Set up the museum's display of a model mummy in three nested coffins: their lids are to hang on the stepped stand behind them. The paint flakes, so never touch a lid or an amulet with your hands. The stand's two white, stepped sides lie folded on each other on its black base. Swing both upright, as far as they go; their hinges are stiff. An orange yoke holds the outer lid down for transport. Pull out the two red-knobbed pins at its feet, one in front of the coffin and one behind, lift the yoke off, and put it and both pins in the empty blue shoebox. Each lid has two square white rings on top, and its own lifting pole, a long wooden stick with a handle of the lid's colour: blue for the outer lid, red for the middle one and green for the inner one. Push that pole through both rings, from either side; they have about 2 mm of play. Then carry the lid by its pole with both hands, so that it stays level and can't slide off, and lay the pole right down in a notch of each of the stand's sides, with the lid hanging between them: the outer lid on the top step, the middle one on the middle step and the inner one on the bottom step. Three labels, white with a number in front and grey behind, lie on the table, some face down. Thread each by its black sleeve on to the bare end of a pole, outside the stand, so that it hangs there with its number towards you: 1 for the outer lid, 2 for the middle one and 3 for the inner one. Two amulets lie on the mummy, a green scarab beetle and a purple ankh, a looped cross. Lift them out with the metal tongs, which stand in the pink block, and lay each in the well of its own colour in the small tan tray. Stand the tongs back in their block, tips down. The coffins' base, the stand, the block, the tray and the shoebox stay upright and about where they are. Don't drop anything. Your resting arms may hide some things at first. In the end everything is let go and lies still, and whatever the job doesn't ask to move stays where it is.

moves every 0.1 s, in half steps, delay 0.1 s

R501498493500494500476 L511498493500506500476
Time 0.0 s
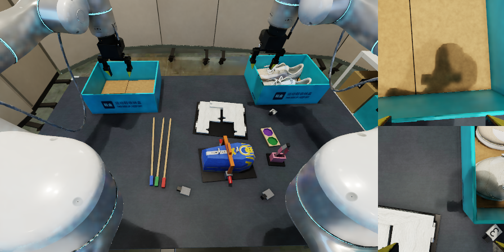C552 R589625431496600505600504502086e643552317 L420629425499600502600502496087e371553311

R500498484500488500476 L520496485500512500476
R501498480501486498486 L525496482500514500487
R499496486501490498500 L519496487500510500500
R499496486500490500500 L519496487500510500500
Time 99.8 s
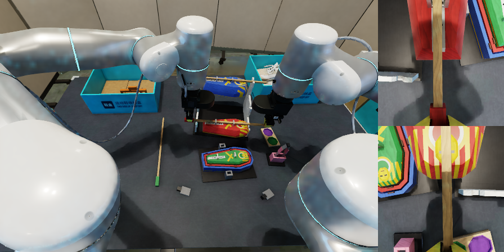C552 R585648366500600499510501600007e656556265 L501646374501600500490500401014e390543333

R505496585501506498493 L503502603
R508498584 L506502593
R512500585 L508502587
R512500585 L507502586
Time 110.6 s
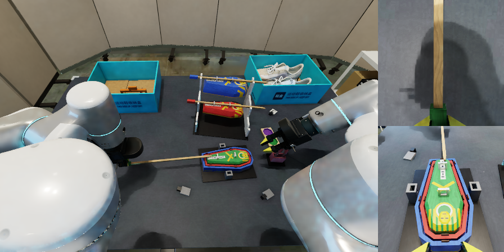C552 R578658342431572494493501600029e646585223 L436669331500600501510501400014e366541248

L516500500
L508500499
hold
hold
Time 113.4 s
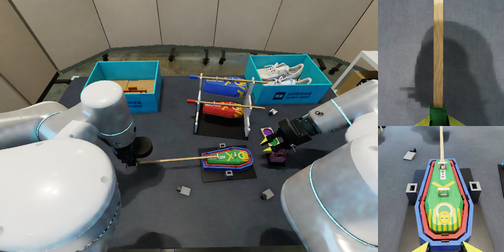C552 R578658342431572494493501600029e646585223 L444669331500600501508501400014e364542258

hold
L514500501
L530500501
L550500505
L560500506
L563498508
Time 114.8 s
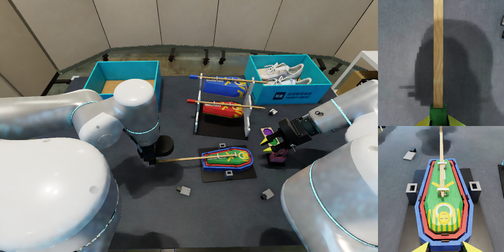C552 R578658342431572494493501600029e646585223 L463669333501600501508501400014e363547283

hold
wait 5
L516500500
L532500503
R503502500501500493500 L555500506
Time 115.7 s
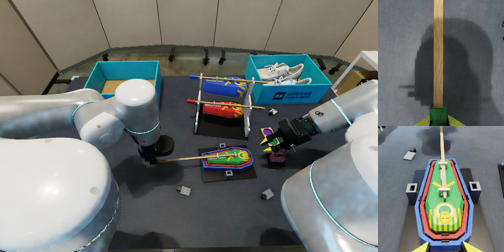C552 R578658342431572494493501600029e646584223 L465669333500600501509501400014e364547287

R507504501503500484500e509458508 L570500509
R507502501502498476500e511440512 L578498510
R505506494500498469500 L576498511
R504506495503498468500 L576498511
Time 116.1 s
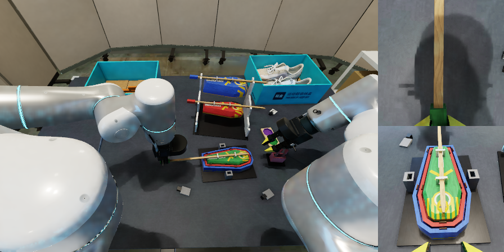C552 R581659343441581496494501600029e647577224 L477669334500600500510500400014e368552303

R504502495504496470500 L576498511
R504502498503496468500e511436527 L578498510
R506502499503498468500e512428536 L575498510
R507506495501496467500 L570498509
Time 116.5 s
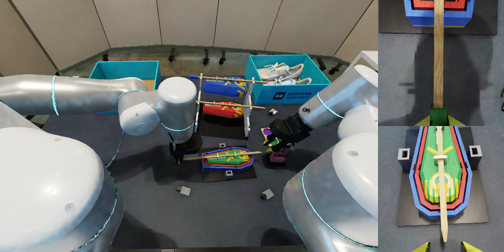C552 R583660343461592498494500600029e649568228 L491669335500600500510500400014e376557321

R505508494501496467500 L563498508
R508512499503496456500 L546498507
R514518501505496444500e515420598 L529498506
R503522500504492464500e513452578 L512500505
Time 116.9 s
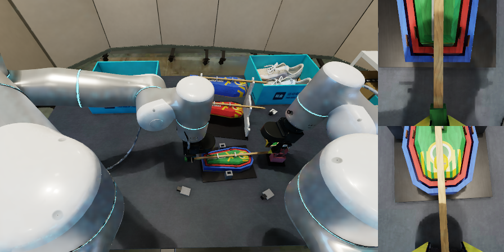C552 R587663343490599499496500600029e651557237 L501669336500600501508501400014e385560333

R491530495500492490500 L506498502
R497532495
R498524499
R500512500
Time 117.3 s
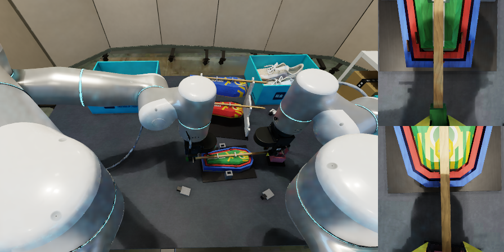C552 R587668343500600500492500600029e653553247 L502669336500600501508501400014e386560334

R500504500
R500502500500500500471
R500500500500500500471
R500500500500500500484
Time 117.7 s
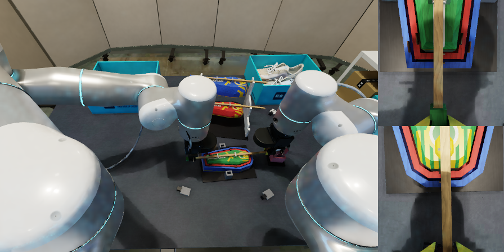C552 R587669343500600500492500600012e653554247 L502669337500600501508501400014e386560334

R500500500500500500493
R500500500500500500493
R500500500500500500493
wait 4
R500498500 L500494500
R500494500 L500486500
R500468503 L500462503
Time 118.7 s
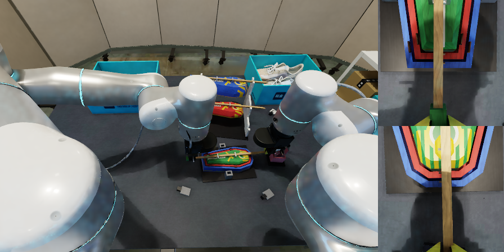C552 R587669343500600500492500600007e653553247 L502668337500600501508501400014e385560334

R500444503 L501442506
R495452527501510498493 L494454557501510498490
R489476545501520498493 L487476603501520498490
R480494562501520498493 L481498635500518500490
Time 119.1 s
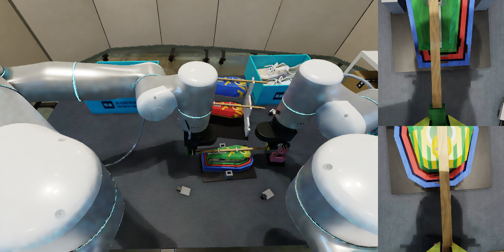C552 R586662345500600499499501600008e653549249 L502660342501600500501500400014e384559332

R480504564503520500493 L481508642500516500490
R485506571502516501493 L487510632502512501490
R491506573500512500493 L494508620502508501490
R503502581500506500493 L504506602
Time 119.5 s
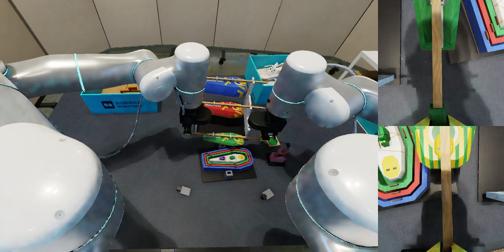C552 R583663357500600499513501599007e655552264 L499661367500600500487500401014e385559333

R509500586 L507504592
R512506580 L509510580
R511514571 L507516573
R507518542 L504522542
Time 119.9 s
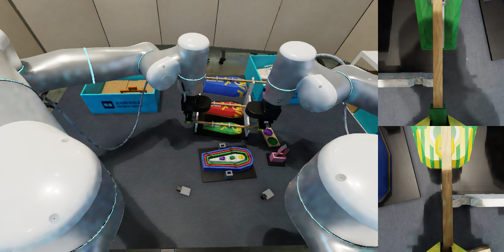C552 R584664372500600499514501599007e656555277 L501662384500600500486500401014e390560339

R503518518 L500522518
R500512503 L497514503
R500506500 L497508500
L499504502
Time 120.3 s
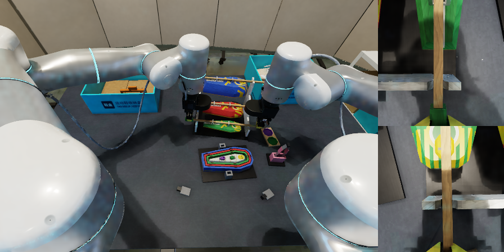C552 R585666375500600499514501599007e656558281 L501665387500600500487500401014e393561341

L497502500
L497502500
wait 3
R500506500 L497508500
R500512500 L497514500
R500514500 L498516499
R501514498 L500516500
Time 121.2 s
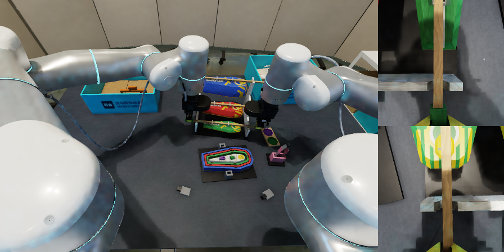C552 R585668376500600500514500599007e656558281 L501667387500600500487500401014e393561341

R501512498 L500514500
R501510498 L500512500
R500504500 L499506502
hold
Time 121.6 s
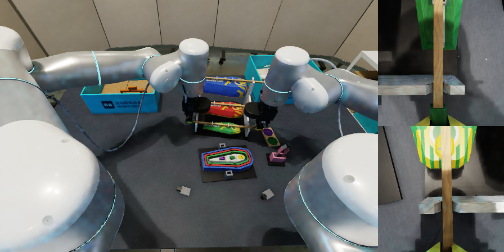C552 R585670375500600500514500599007e656560281 L501669387500600500486500401014e393561342

R500500500500500500523 L499500502500500500518
R500500500500500500523 L499500502500500500518
R500500500500500500517 L499500502500500500514
hold
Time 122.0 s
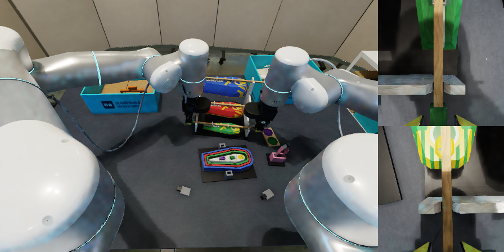C552 R585670375500600499514501599028e656559281 L501669387500600500486500401029e393561342

hold
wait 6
R501466498500498500500 L497468497
R504434495500494500500 L494436495
R516412477503462500521 L461418475503496497500
